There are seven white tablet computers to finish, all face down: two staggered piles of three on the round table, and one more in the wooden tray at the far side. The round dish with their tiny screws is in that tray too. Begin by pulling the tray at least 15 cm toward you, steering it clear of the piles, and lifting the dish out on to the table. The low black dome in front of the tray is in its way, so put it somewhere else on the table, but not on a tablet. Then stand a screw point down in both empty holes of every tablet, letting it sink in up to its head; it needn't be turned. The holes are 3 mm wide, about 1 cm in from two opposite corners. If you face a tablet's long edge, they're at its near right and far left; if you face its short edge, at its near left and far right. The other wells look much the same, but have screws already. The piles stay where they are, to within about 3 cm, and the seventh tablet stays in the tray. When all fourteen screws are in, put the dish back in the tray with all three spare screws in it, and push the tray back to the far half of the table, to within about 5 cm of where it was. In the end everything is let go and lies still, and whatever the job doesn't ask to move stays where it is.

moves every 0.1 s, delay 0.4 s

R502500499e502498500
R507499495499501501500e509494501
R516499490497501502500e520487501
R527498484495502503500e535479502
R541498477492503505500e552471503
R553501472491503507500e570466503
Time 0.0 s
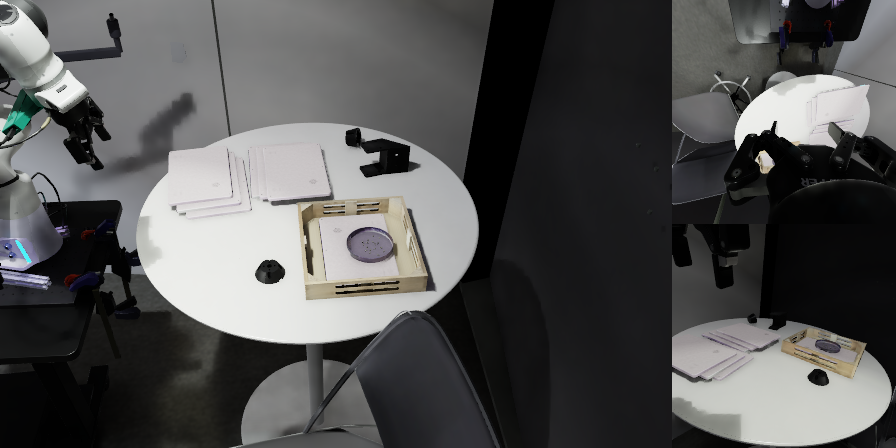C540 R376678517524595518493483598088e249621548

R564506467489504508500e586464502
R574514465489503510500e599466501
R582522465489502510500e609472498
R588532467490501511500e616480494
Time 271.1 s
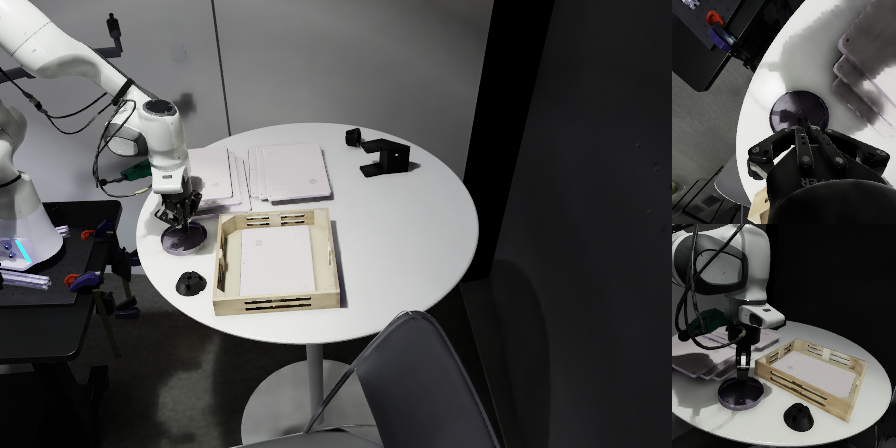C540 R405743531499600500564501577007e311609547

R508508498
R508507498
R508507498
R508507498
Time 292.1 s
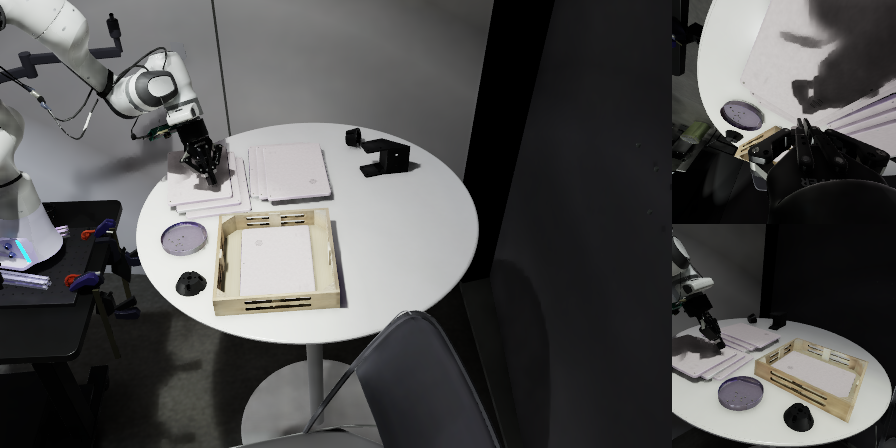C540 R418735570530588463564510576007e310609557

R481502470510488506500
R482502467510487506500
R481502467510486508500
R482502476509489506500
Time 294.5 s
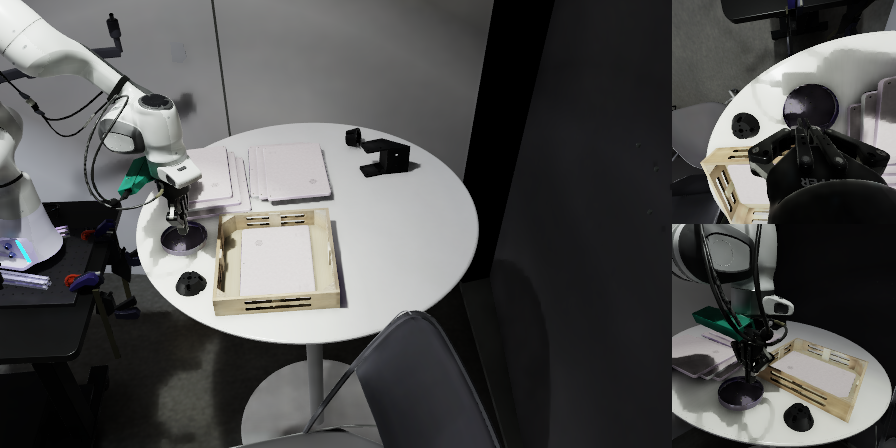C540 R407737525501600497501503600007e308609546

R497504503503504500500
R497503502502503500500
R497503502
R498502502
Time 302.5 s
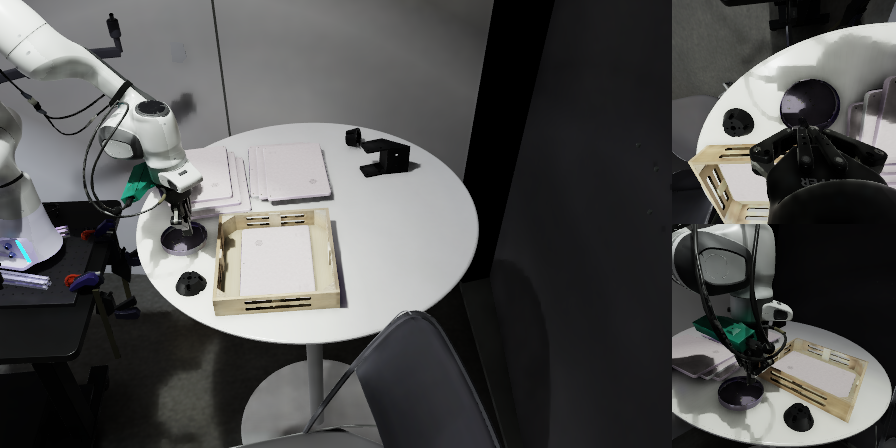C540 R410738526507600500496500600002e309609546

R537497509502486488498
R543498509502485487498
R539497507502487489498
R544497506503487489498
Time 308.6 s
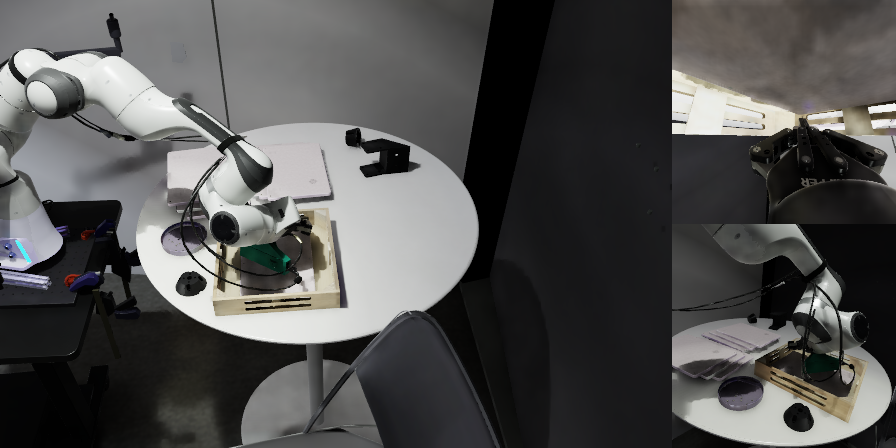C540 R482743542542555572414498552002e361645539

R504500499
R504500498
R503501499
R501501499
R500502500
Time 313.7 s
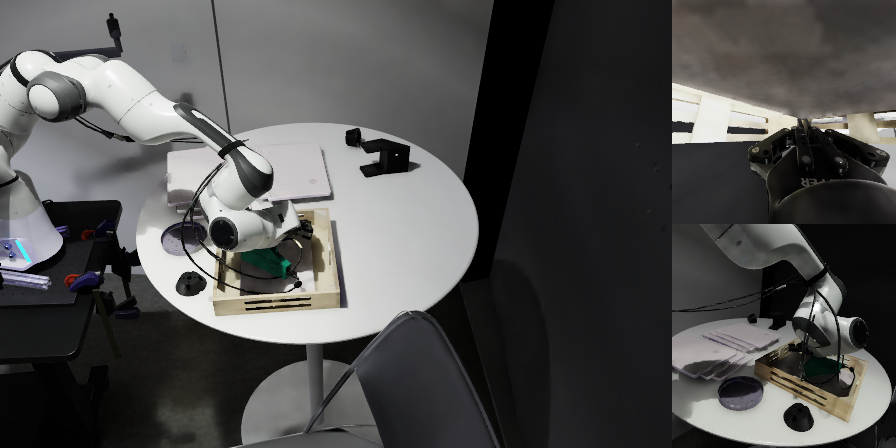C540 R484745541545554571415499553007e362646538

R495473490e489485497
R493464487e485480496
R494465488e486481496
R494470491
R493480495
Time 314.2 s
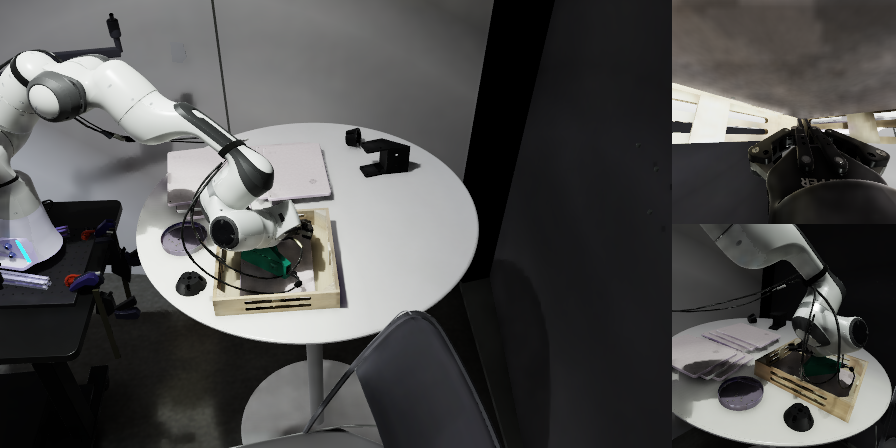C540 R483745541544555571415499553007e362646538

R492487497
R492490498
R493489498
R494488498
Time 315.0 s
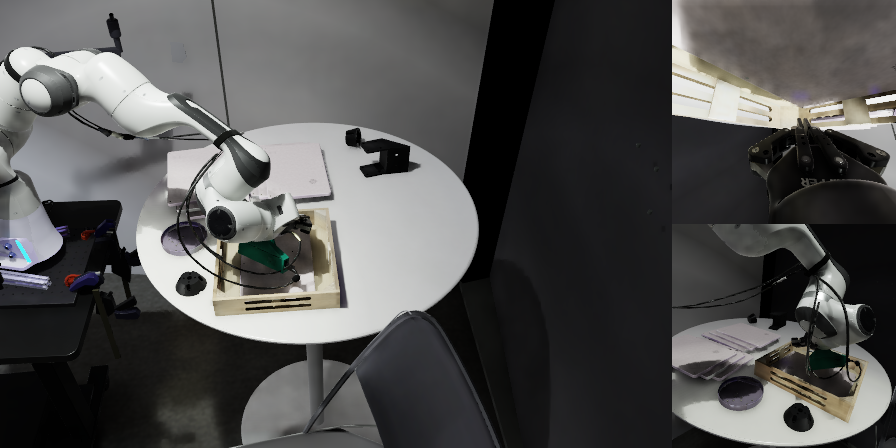C540 R483738538544556570415499553007e360642538

R501502502
R502503501
R502502499
R502502498
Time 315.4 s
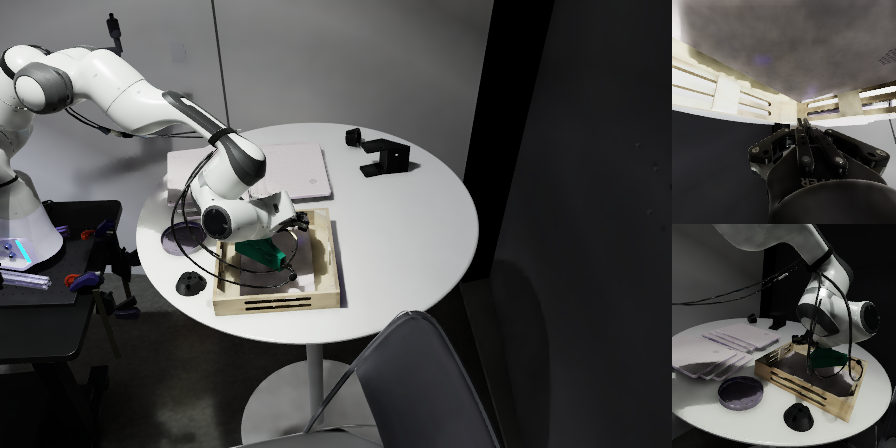C540 R481735538544554571416498554007e358641537

R502502498
R502502498
R502502498
R502502499
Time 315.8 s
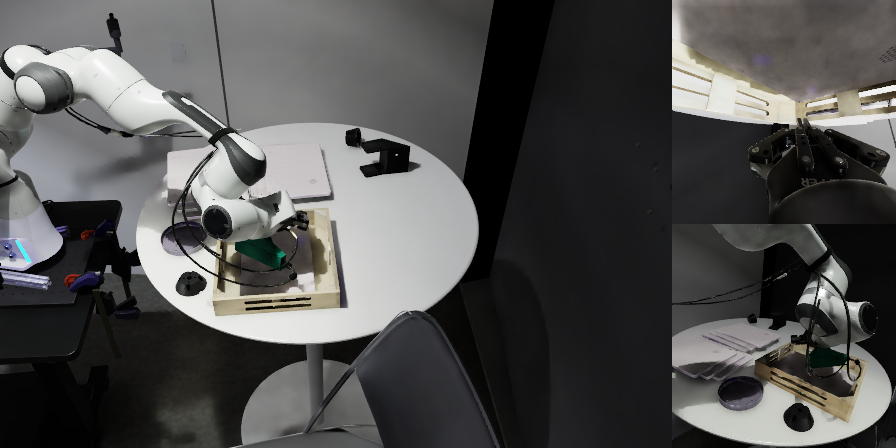C540 R481735538544554572415498553007e358641537

R502502499
R502502499
R502502499
R502502499
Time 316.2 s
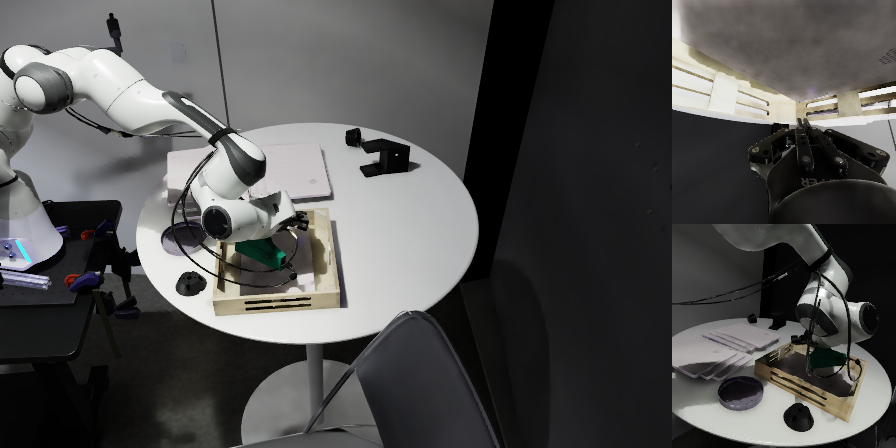C540 R481735538544554572415499553007e358641537

R503501499
R503501499
R503500499
R503500500
R503499500
R502500500
R502500500
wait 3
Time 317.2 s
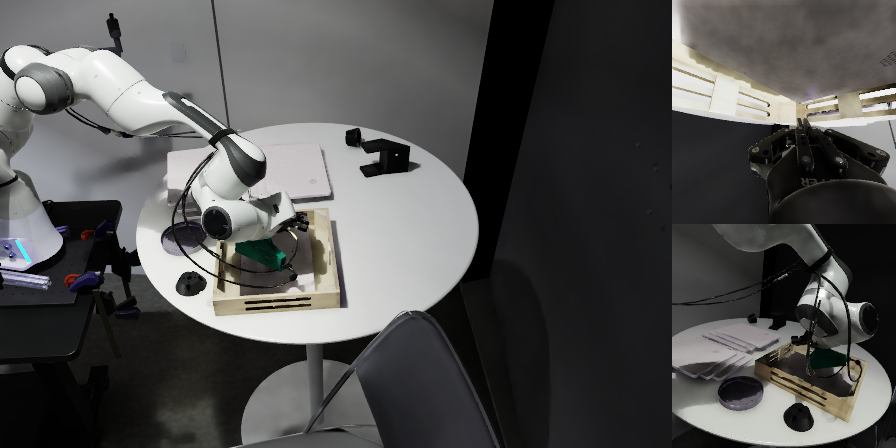C540 R481736538544554571415499553007e358641537

hold
hold
R499495500498499501500
R498491500497498502500
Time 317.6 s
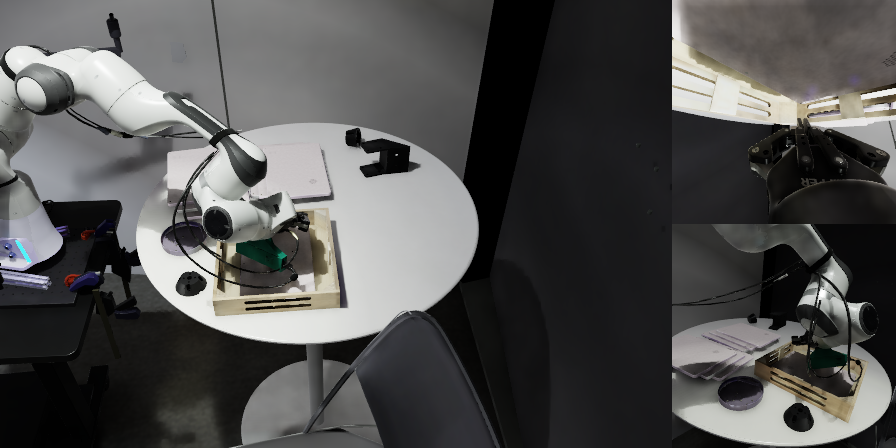C540 R482736538544554571415499553007e359641537

R486486498492495504500
R474484496488493508500
R459485495485492510500
R449486495484492511500
R445489497486493510500
R440493496486494510500
R437496495486494510500
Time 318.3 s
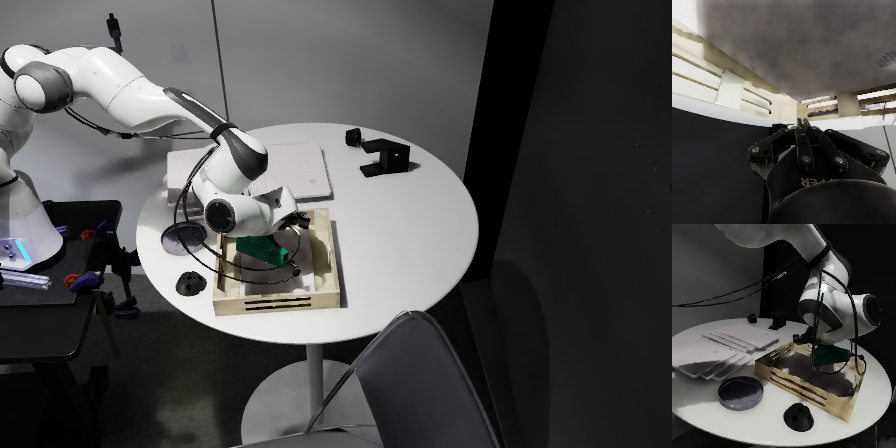C540 R480734536540560569413502549007e358640538

R439497495487495510500
R437497495486495509500
R436497495485495509500
R439496496486495508500
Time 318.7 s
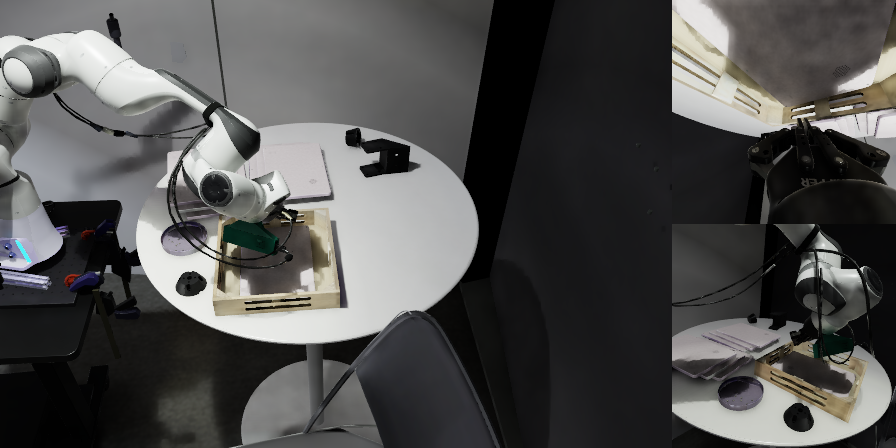C540 R470732534530572562409503541007e352633541

R437495497486495507500
R436495496485494507500
R438496496486495506500
R437496497486495506500
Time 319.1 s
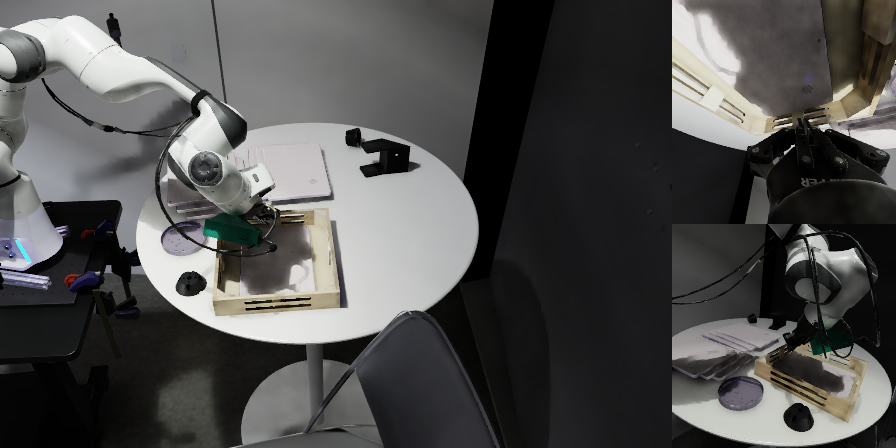C540 R456732530520583552406502534007e346626544

R435496497485495506500
R438497497486495505500
R437497497486494504500
R436497497486494504500
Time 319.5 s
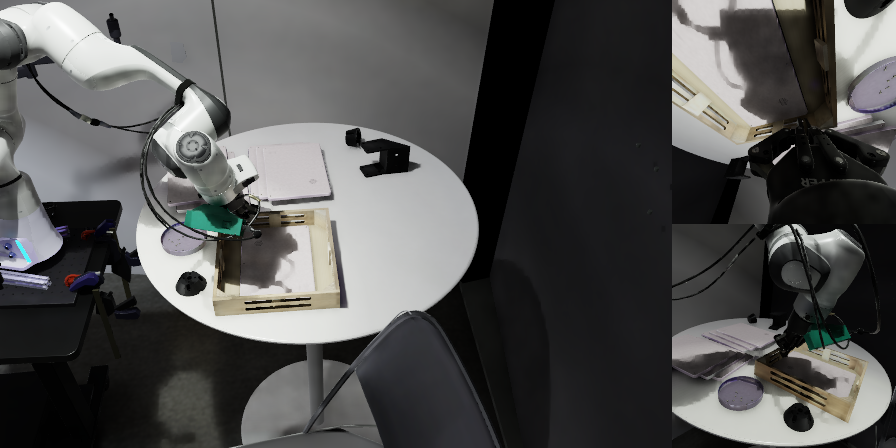C540 R443732527513591541404501527007e337620546

R438497497487495503500
R441499499487495503500
R446501501488495502500
R452503502489496502500
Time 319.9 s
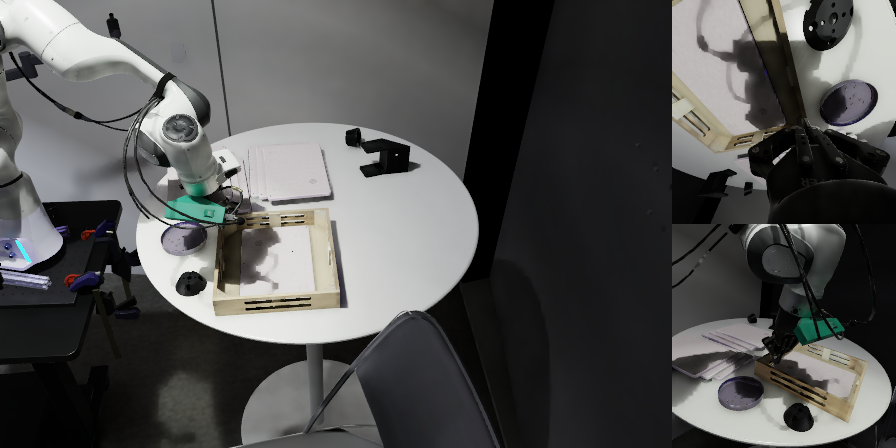C540 R430732524506596527402501519007e327615547

R460503503491497501500
R468506504492497500500
R474508505493498500500
R479510505494498500500
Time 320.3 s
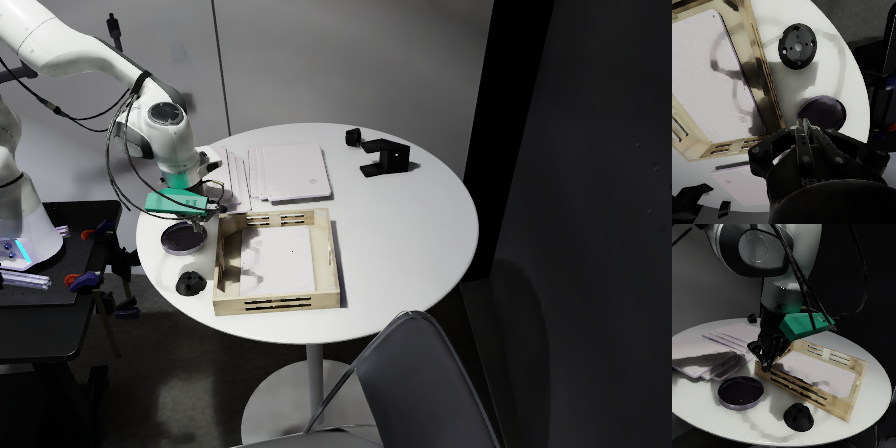C540 R417733521501599513401500513007e316611546

R481510505495499501500
R484508505496499501500
R486507504497500500500
R488508504
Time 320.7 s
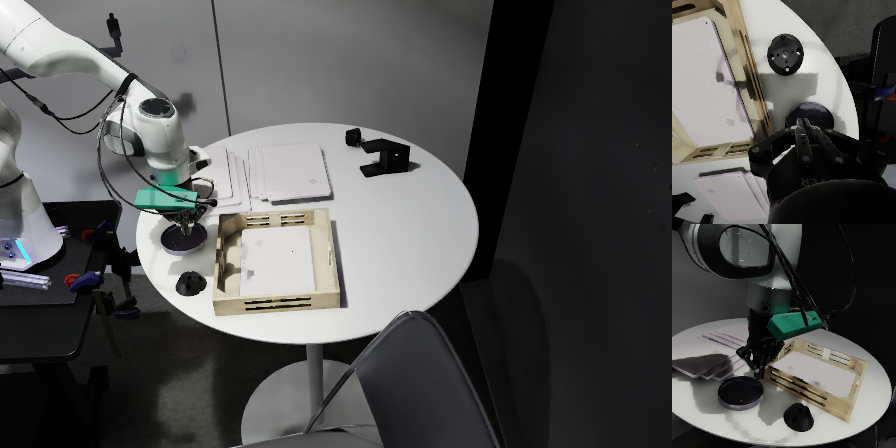C540 R411734521501600505400500509007e310609545

R488507504
R489506504
R489506504
R490505503
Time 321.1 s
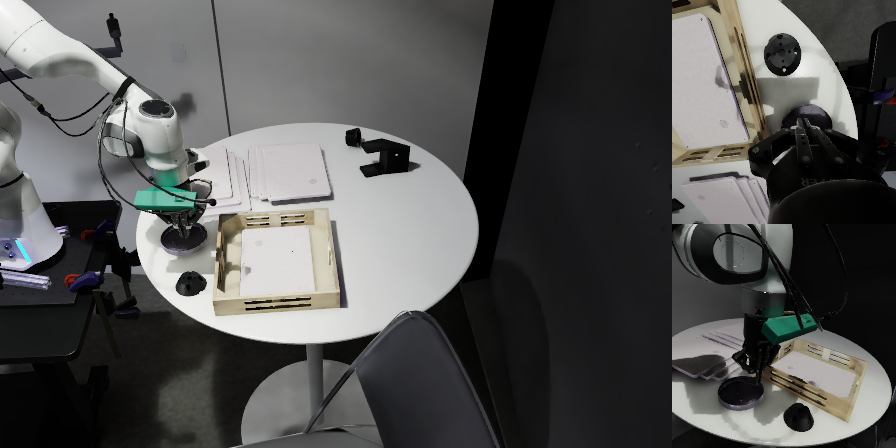C540 R409737521501600502400500507007e310609545

R490504503
R491503503
R491503503
R491503503
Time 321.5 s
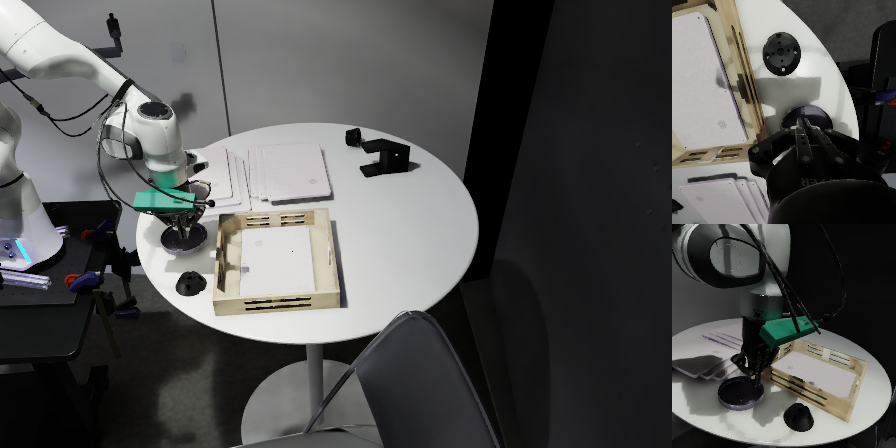C540 R409738521501600502400501507007e310609545

R491503503
R492502503
R494501503
R496498503
R497497502
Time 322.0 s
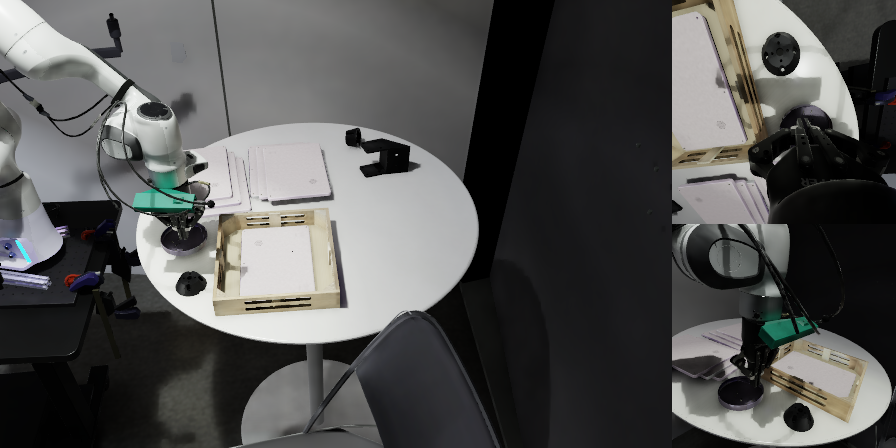C540 R408738521501600501400501507007e310609545

R499497501
hold
hold
hold
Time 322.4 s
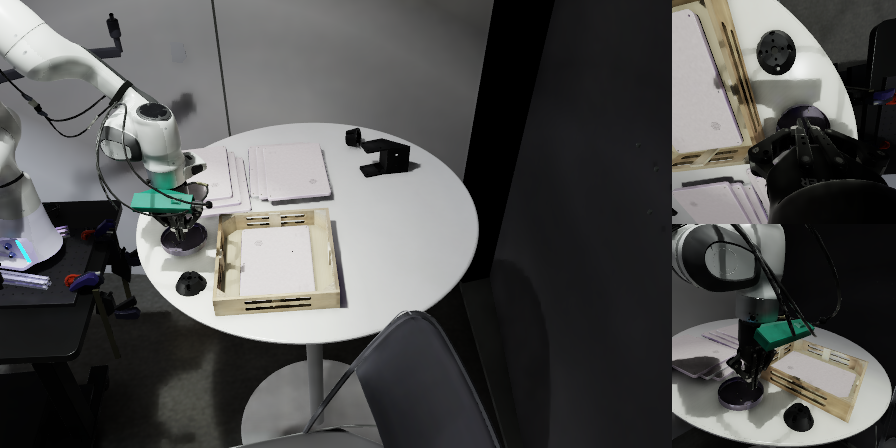C540 R407739522500600500400500508007e309609545

hold
hold
hold
hold
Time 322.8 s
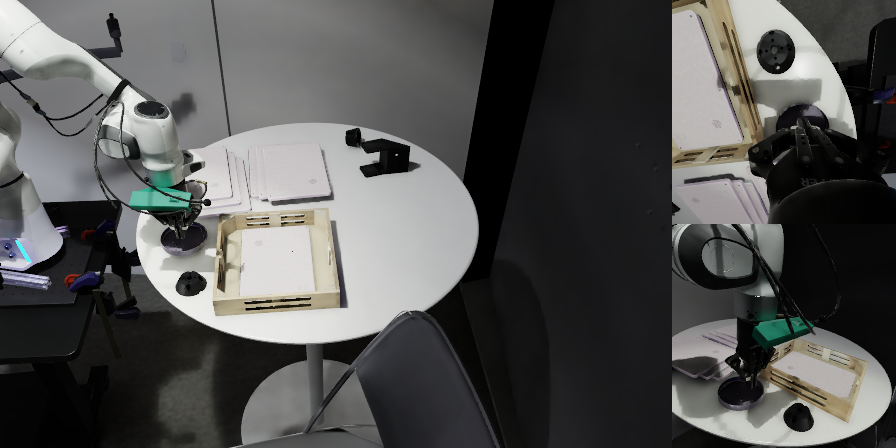C540 R406739522501600501400501508007e308609545

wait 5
R500509499
R500516499
R500520499
R501520500
R502518501
R503514502
R504512503
R504510503
R504507503
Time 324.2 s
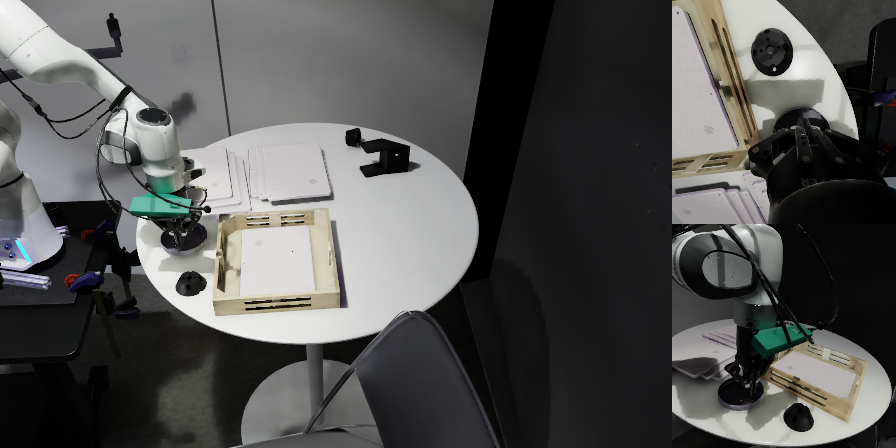C540 R405743521499600499400499508007e311610545

R504504503
R504502503
R504501503
R503501502
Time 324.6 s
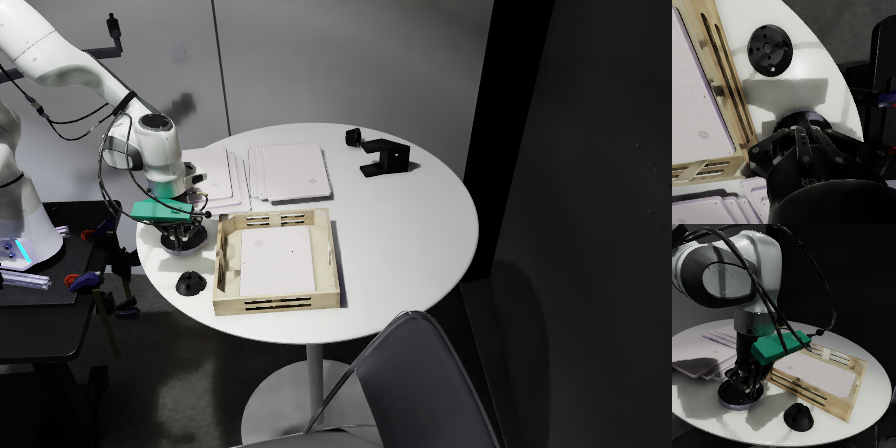C540 R405746521499600499400499509007e314610546

R501501502
R500502501
hold
hold
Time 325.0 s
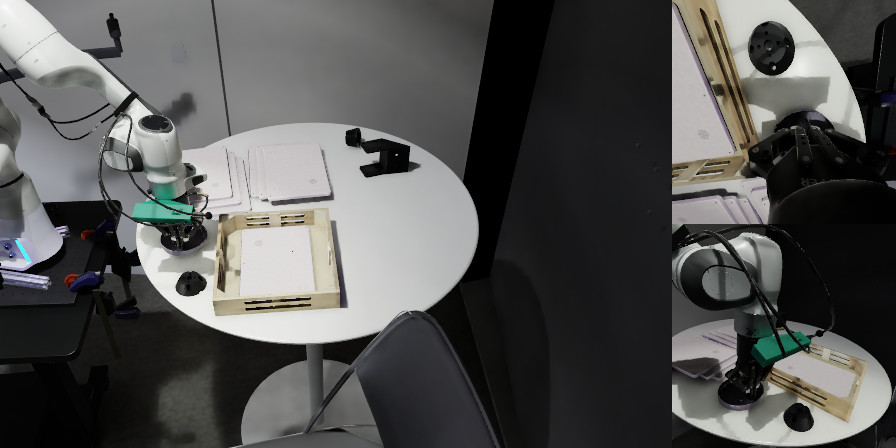C540 R406747522500600500400500508007e315610546

hold
R500501501
hold
hold
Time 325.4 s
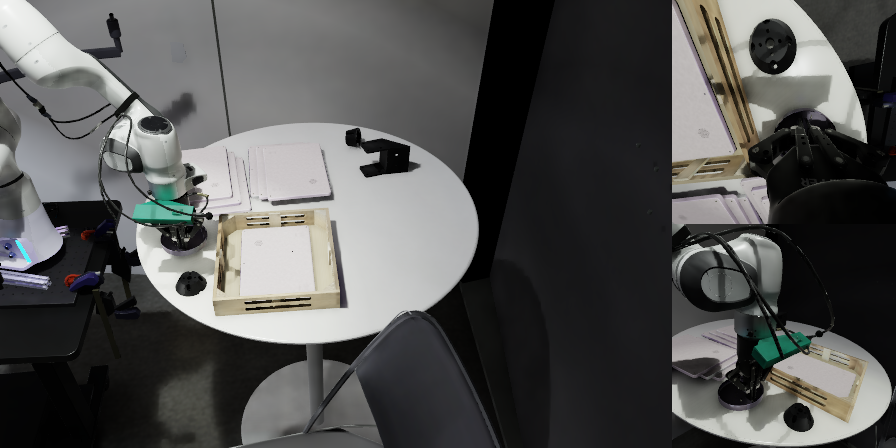C540 R406747522501600501400501508007e315610546

R500501500
hold
R500501500
R500501500
R500501500
R500501499
R500501499
R500501499
R500501499
R500501500
R500501500
R500501500
R500501500
R500501500
R500502500
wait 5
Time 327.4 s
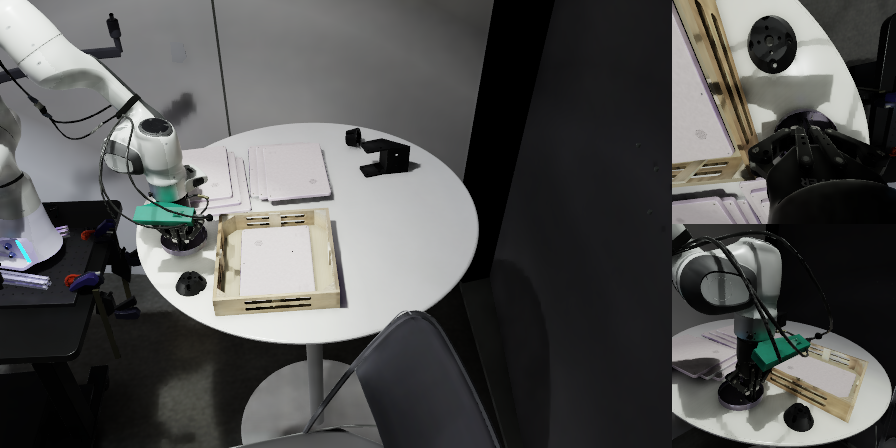C540 R406749522501600501400501508007e316611547

hold
R500501500500500500494
R500501500500500500494
R500501500500500500495
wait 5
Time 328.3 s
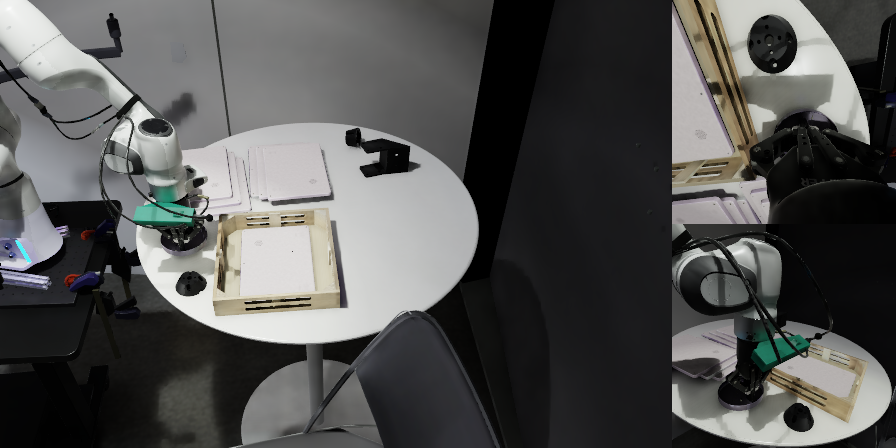C540 R406749522501600501400501508002e316611547

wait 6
R500500499
R500499499
R500493500501500501498
R500487500502500501498
R499479504507500501498
R499471508512500500498
R498468516518501500498
R498467522523501500498
R496470528526501500498
R496473531527500500498
R496476532528500500498
R497477533528500500498
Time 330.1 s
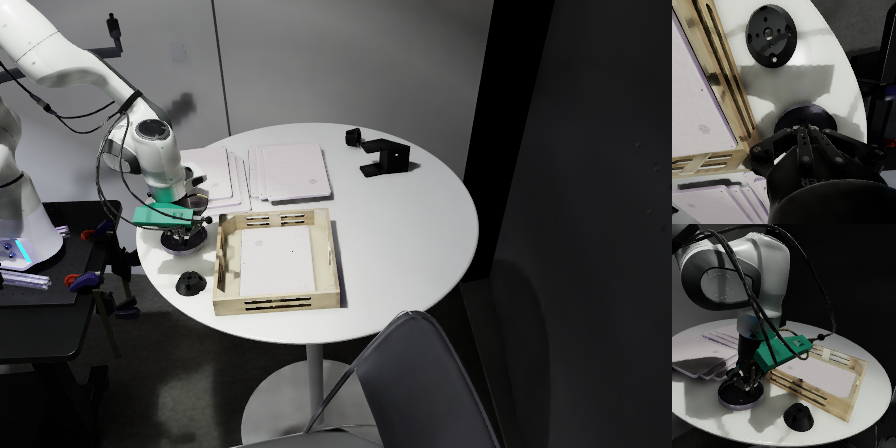C540 R406746525501599512400500509002e315610546

R498479532528500499498
R499481531528500499498
R499482530528500500498
R499483529528500500498
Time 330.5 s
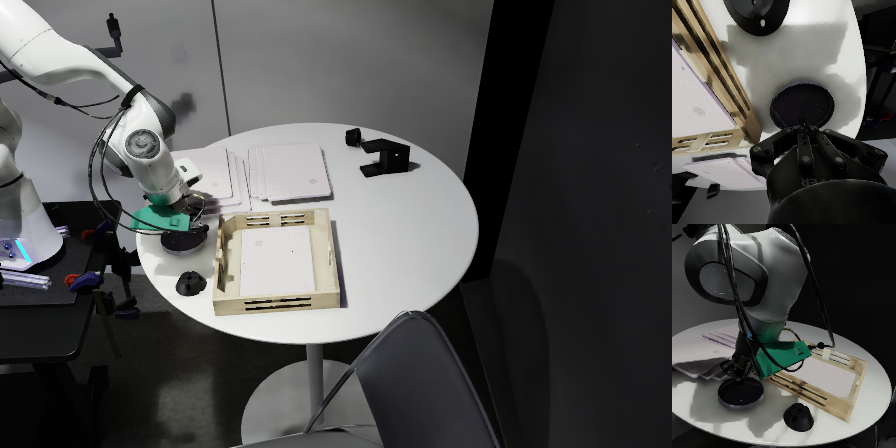C540 R405742534502593537401498511002e314610545

R501485520520499500498
R501486518518499500498
R501485517517499500498
R501483518517499499498
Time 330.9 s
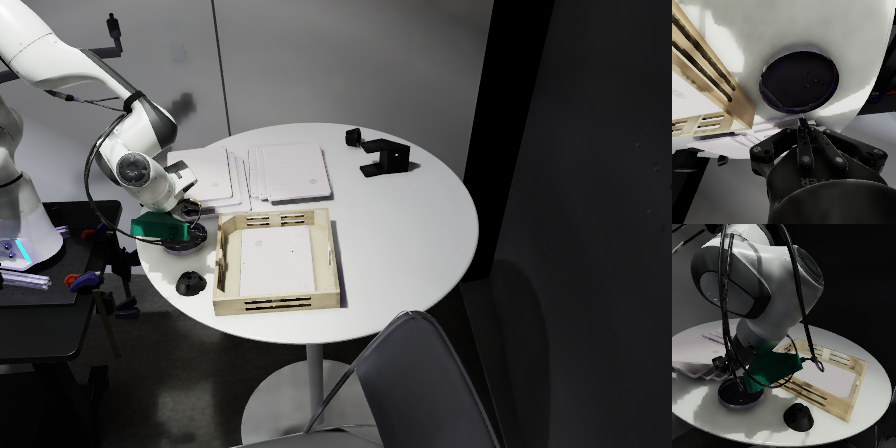C540 R404739544504580560401496512002e316611544

R501484513514499499498
R500486511513498499498
R500486510512498499498
R500487510512498500498
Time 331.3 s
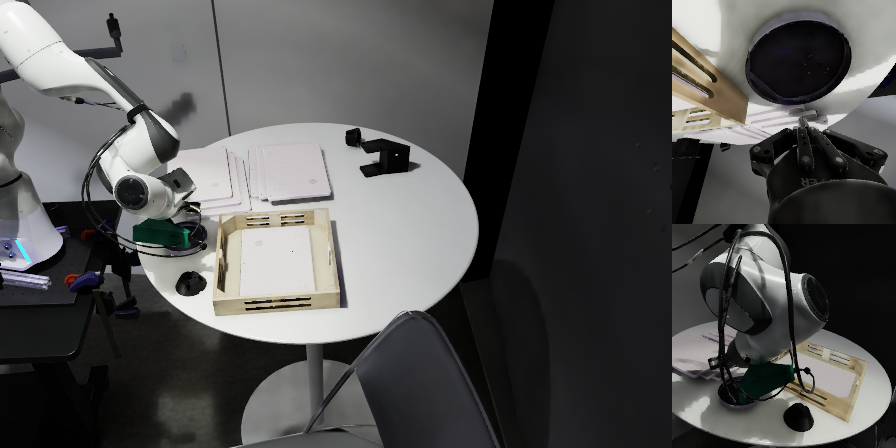C540 R404738550506568573401494513002e321612544

R501490508510498500498
R501492505507498500498
R501492503505498500498
R501490503504497500498
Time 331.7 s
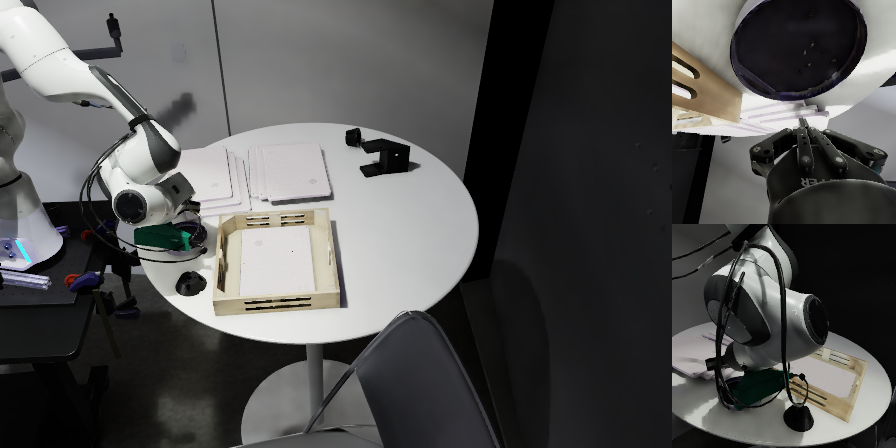C540 R404738553507560579401494514002e324614544

R501488503504497499498
R502486503504497499498
R502485503504498499498
R501485503504498500498
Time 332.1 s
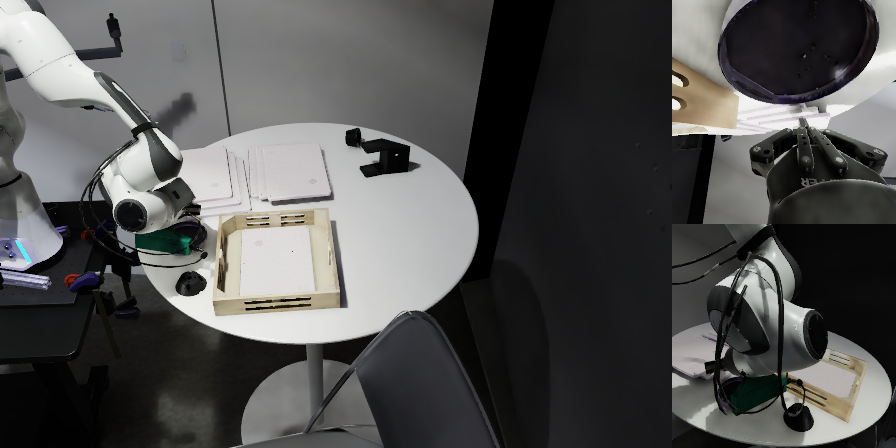C540 R403740554507557582401493514002e327615544

R501485503504498500498
R501487502504498500498
R500491500
R498495499
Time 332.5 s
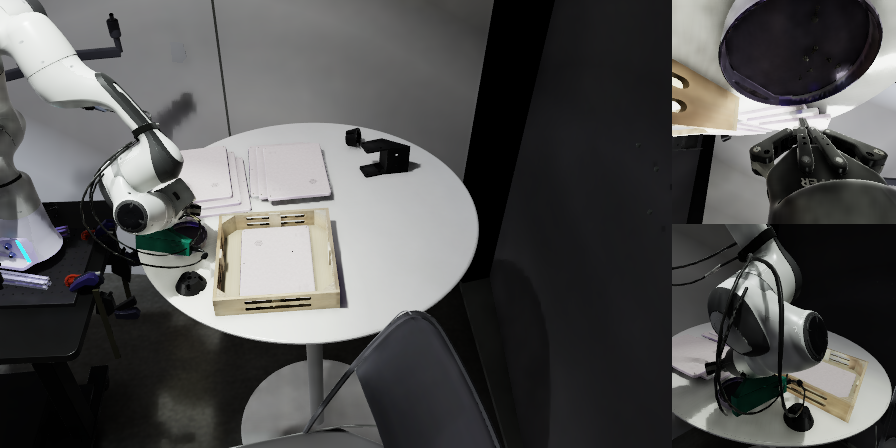C540 R404740554507557582401493514002e328615544

R498499499
R497501500
R498502500
R498502500
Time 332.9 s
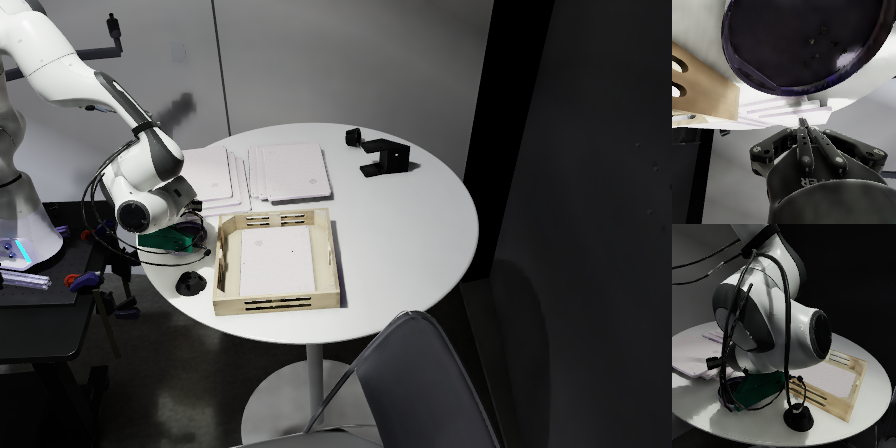C540 R405736555507554584401493512002e328615543

R498502500
R498501500
hold
hold
hold
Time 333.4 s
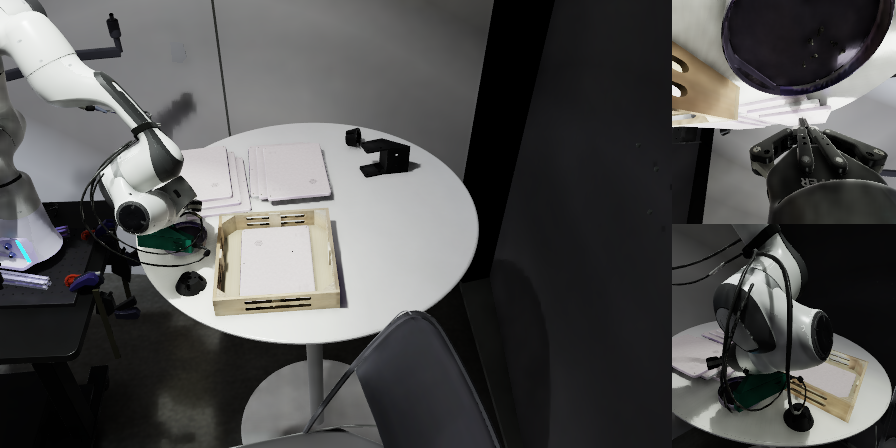C540 R404736555506553584401493512002e328615543

hold
R500504501
R500509501
R500514501
R501517501
R502515501
R504514501
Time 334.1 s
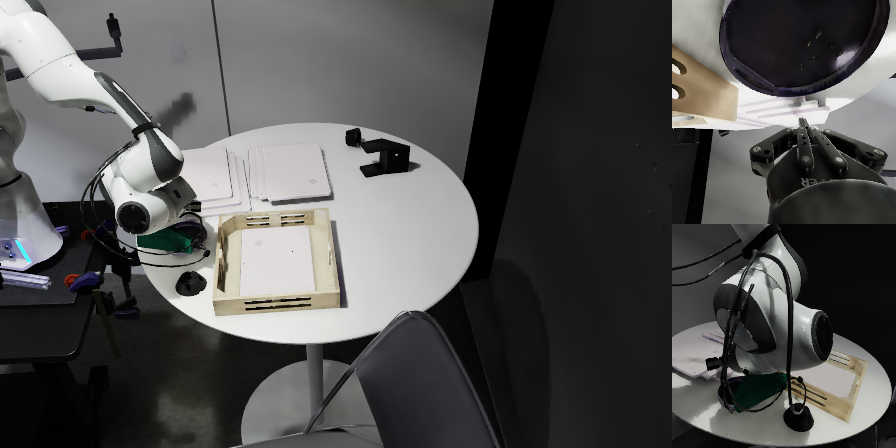C540 R404737555506554584401493511002e328615543

R506512501
R507512502500501497498
R508510502500501497498
R508507502500501496498
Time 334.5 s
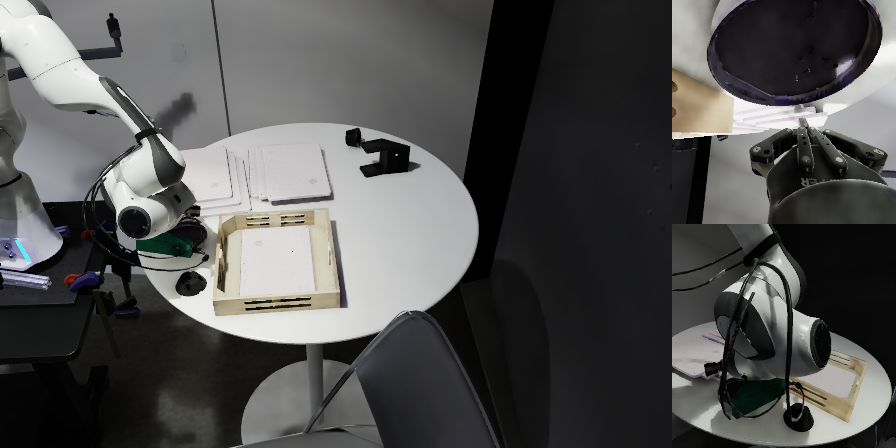C540 R402740555504554584401490511002e330616543

R508505502500501496498
R508504501500501496498
R507503501500501496498
R507503502500501497498
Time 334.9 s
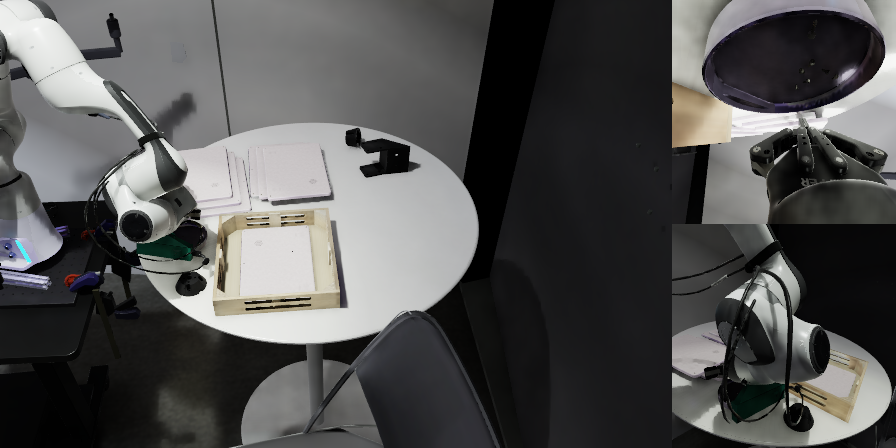C540 R402743555503554584401489511002e332617543

R506503501
R504504500
R502503499
R501502498
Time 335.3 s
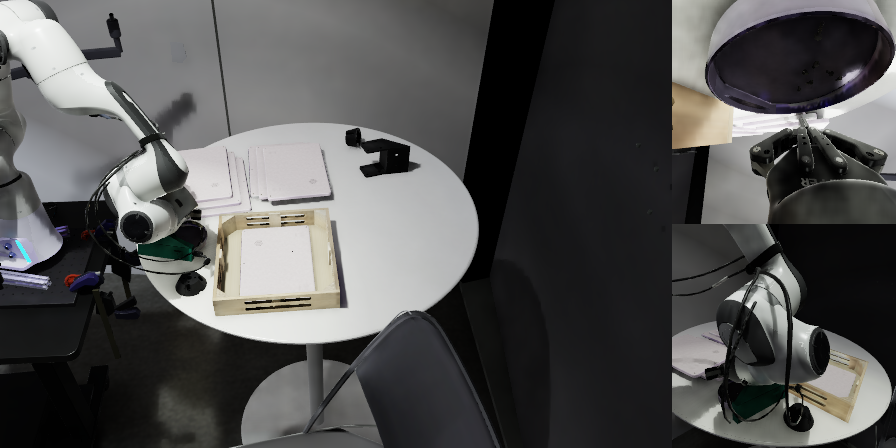C540 R403743555504554584401491511002e333618544

R500501498
hold
hold
R500501500
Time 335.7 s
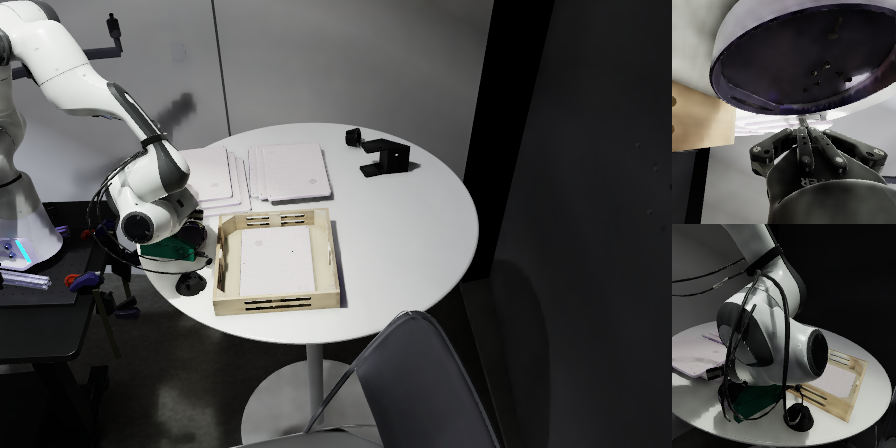C540 R404744555505554584401492511002e334618544

hold
hold
hold
R500501500
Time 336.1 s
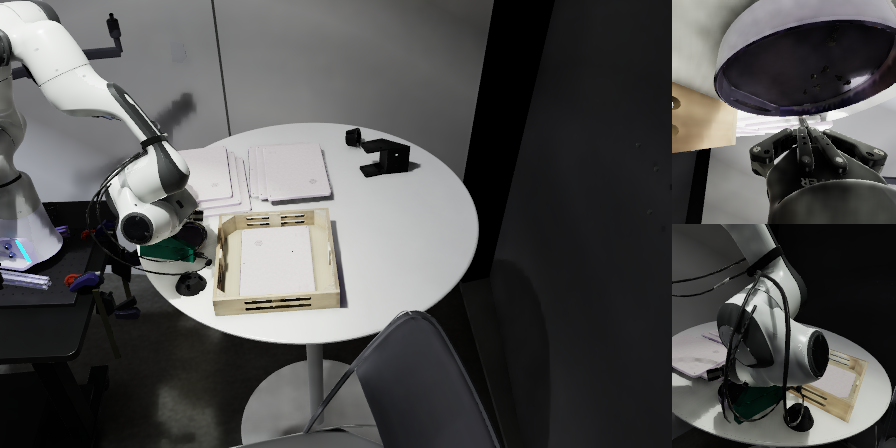C540 R404744555505554584401492511002e334618544

R500501500
R500502500
hold
R500502499
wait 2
R499501500
hold
R499501500
hold
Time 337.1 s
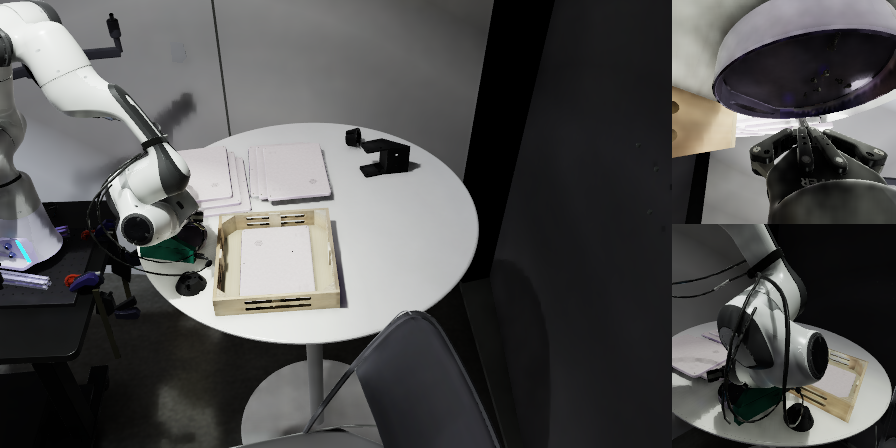C540 R404745555505554584401492511002e334619543

R499501499e498499495
Re498499495
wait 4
R499500500499499500514
R499500500499499500505
